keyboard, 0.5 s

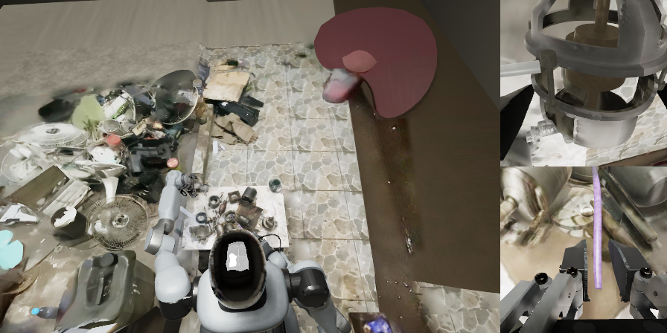R -48 1488 482, -54 54 65, 77 -1 64, 21. L -351 1464 776, 19 92 35, -9 -34 94, 98. Camera 1506, -1 85 53, 100 2 0

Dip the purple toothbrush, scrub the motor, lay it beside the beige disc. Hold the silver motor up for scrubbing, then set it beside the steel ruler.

R> x21 L> x40
